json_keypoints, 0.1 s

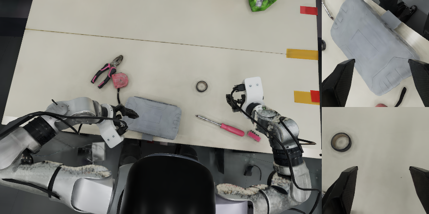R 312 -211 99, 60 20 -77, 31 -95 -1, 60. L 170 126 112, 4 -58 -81, -55 67 -51, 61. Camera 96 16 755, 21 2 -98, 14 -99 1
{"right": {"points": [239.2, -235.3, 191.5, 299.4, -173.5, 99.1, 323.8, -249.4, 98.6]}, "left": {"points": [164.8, 195.5, 209.4, 147.9, 152.9, 91.3, 192.5, 98.7, 132.4]}}

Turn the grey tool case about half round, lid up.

{"right": {"points": [239.4, -235.8, 192.2, 299.8, -174.1, 99.7, 323.9, -250.8, 99.2]}, "left": {"points": [161.8, 165.1, 211.0, 141.2, 143.8, 87.9, 176.8, 79.0, 119.5]}}
